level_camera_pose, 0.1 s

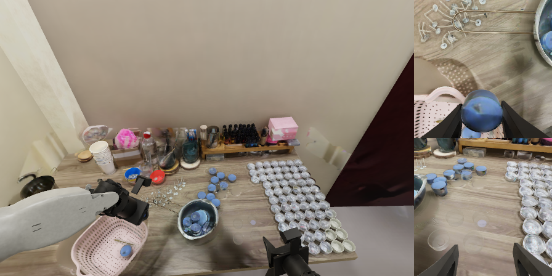R 192 644 283, -25 38 89, 96 -1 27, 54. L -232 626 355, 13 95 30, 92 -1 -40, 38. Base. Camera 748, -1 64 76, 100 2 0
R548661321475538589596499527054 L442656339513595530592499460038 B500500500

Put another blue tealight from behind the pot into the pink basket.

R548661321475538589596499527056 L437656334514594530591500458035
